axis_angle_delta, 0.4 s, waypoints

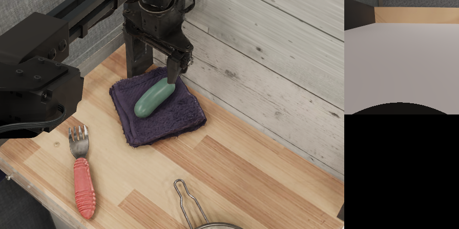R 379 125 88, -1 1 -100, 2 -100 -1, 50. Camera 37 -189 596, 46 39 -80, 65 -76 0

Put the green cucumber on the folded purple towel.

position: 0.0 -0.1 0.3; rotation: -0.21 0.86 -0.46 0.2; gripper: 5.2
